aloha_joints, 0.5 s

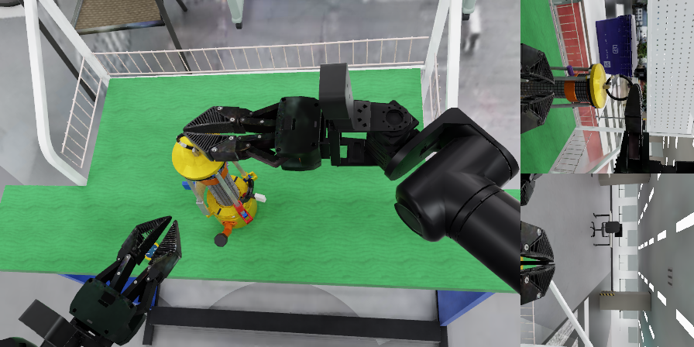R joints -54 -53 78 -95 -68 -15 46, 448 15 312, 0 100 0, 100 0 0, 5. L joints 13 60 -52 -142 25 1 43, 351 61 215, 90 -40 -14, -41 -91 0, 11. Camera 160 -200 874, 38 19 -91, 10 -98 -16
[0.234, 1.048, -0.900, -2.486, 0.443, 0.009, 0.751, 0.12, -0.942, -0.922, 1.364, -1.664, -1.193, -0.265, 0.800, 0.05]

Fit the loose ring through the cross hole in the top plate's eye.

[0.234, 1.048, -0.900, -2.486, 0.443, 0.009, 0.751, 0.12, -0.725, -0.743, 1.313, -1.418, -1.330, -0.609, 0.979, 0.00]
